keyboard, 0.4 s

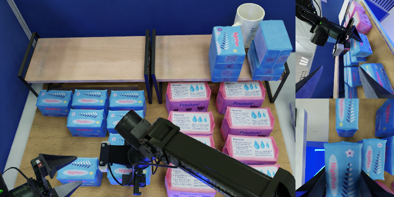R -97 746 260, -41 91 1, 1 -1 100, 58. L -214 647 221, 79 26 55, -7 94 -34, 88. Camera 859, -5 83 55, 100 6 0

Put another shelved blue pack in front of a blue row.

R> a16 f29 w1 l1 x40 L> a2 r1 s2 k36 q12 l25
